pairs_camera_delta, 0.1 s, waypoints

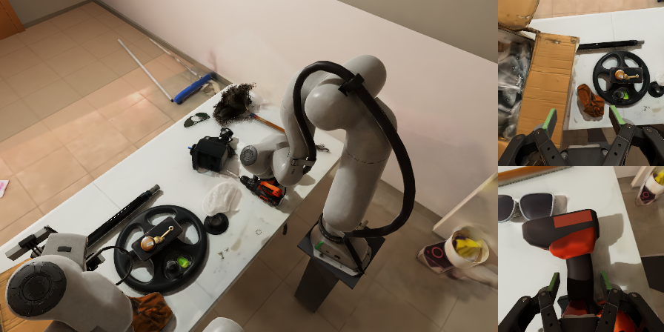R 128 52 1329, 38 25 89, 65 61 -45, 72. L -399 262 715, -36 30 88, 66 -59 47, 90. Camera 1125, 0 -60 -80

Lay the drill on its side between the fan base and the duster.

R: position x=-5 y=-5 z=-15 rotation rx=-0.8 ry=+0.1 rz=-0.4 grip=+1
